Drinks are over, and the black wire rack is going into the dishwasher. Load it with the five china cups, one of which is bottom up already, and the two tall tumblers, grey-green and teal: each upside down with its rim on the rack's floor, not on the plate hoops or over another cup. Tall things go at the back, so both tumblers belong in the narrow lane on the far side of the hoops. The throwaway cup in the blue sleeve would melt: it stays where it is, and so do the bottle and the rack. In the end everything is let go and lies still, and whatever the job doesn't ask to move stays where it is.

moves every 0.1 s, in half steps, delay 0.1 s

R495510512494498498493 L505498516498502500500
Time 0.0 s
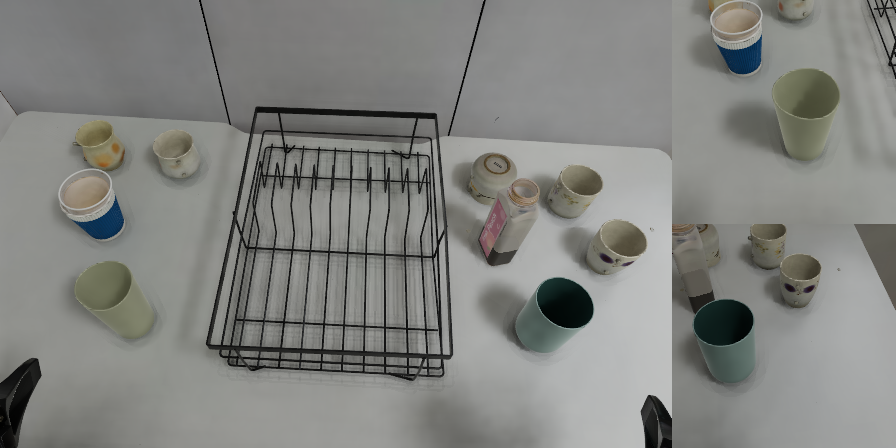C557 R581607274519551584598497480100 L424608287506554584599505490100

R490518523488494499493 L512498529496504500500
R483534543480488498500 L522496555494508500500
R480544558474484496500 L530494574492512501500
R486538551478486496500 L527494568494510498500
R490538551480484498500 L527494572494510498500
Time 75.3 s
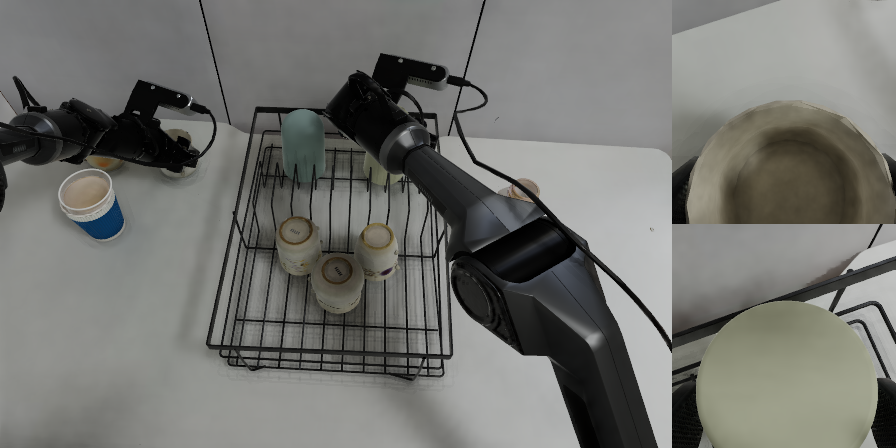C557 R524645388523579557592501460070 L437661395525579557591501458064

R504414494502502506500 L500500498500500500489
R502416494503502508500
R499432490498502520500 L500482498
R497454486490502533500 L500464498
R489464483485502543523 L504448496495498488490
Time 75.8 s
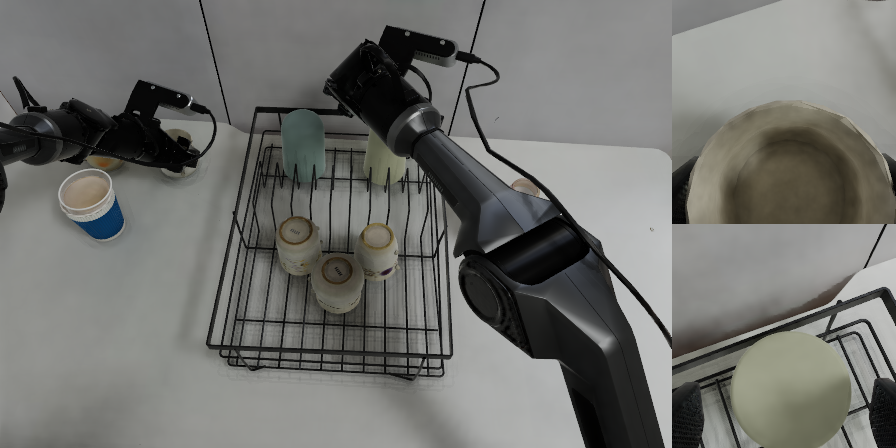C557 R523634387519580557591507460070 L437660395525579556591501458064

R487464483486502549523 L510430495492496479490
R483462481486502549512 L522422494489492467490
R476462480486500549500 L523422492489488461490
R472464480486500549500 L529426490489486459490
R470462480486500549500 L535426489487486455490
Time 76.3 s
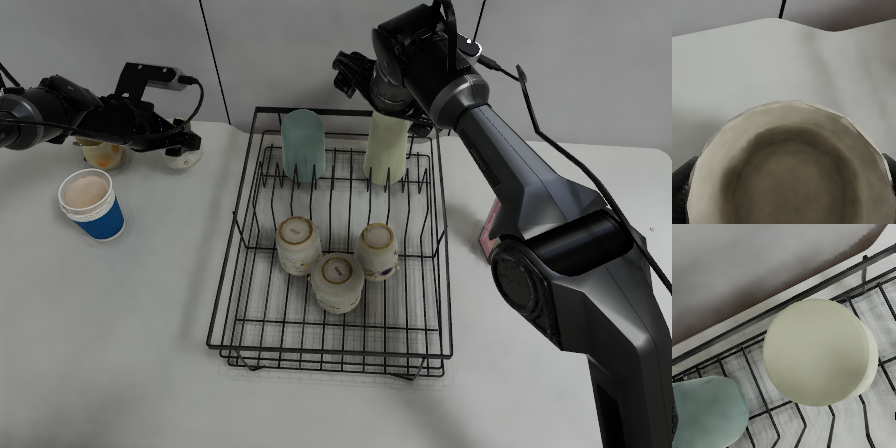C557 R519629385491587548583534455093 L441650392538578551591479464064

R470458480486500549500 L539424489487486455490
R468456478486500551500 L541422489486488453490
R468456478486498551500 L543420487486488453490
R468456478486498551500 L543420489486488453490
R466460480486498549500 L543420489484488453490
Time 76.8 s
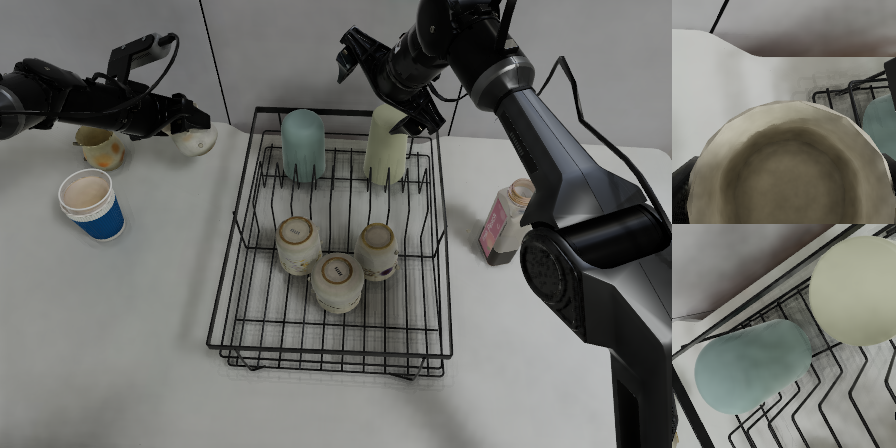C557 R514623382463584540567554449093 L449639390555569547583449477064

R466462480486498549500 L543418489484488453490
R464462481486498549500 L543418489484488453490
R464458481486498551500 L543418489486488453490
R465454485488500551500 L543418487484488453490
R465452487488500551500 L545418485484490451490
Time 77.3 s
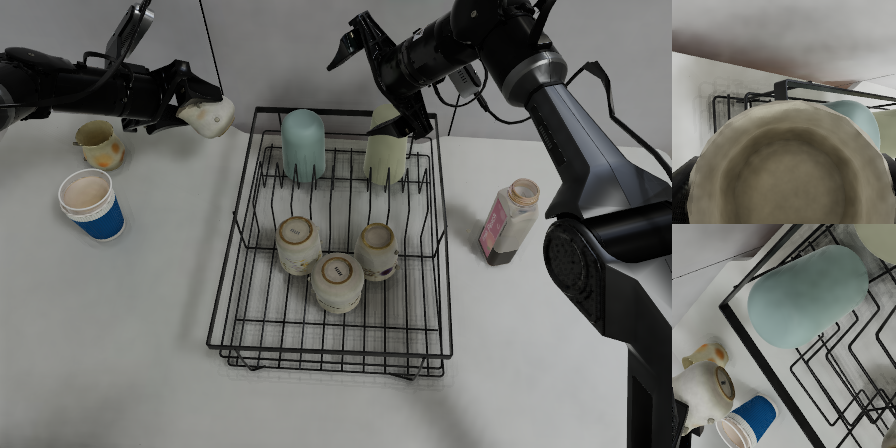C557 R508619379438572531546566440093 L457626388569556546566425493064

R465450489488500551500 L547422482482492451490
R467450488488500551500 L549424480482492451490
R467450490488500551500 L547424482482492451490
R469450490488500553500 L549422480482492451490
R469448490488502553500 L547424480482494453490
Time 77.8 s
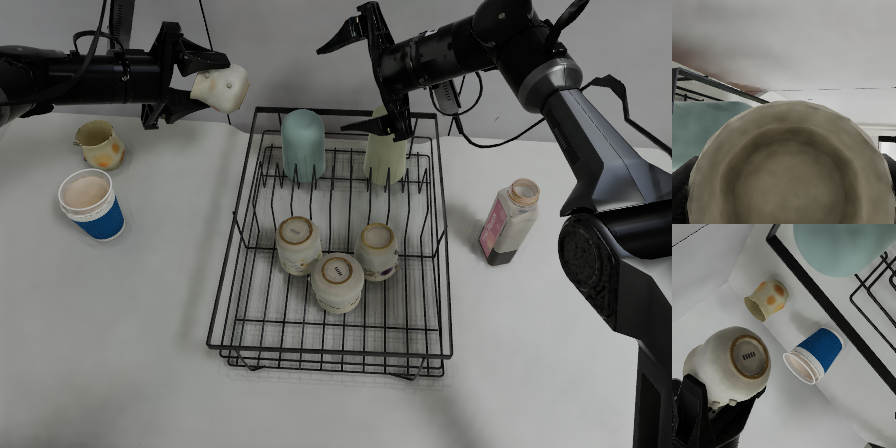C557 R501613377418552526523570432093 L465615387579538547539408509064

R469450492488502553500 L545424483483494455490
R471448494488502551500 L537436483487496463490
R471446494488502551500 L529446486490498471490
R474452496488502553500 L519462487495500480490
R476460496486502553500 L511472489497502488490
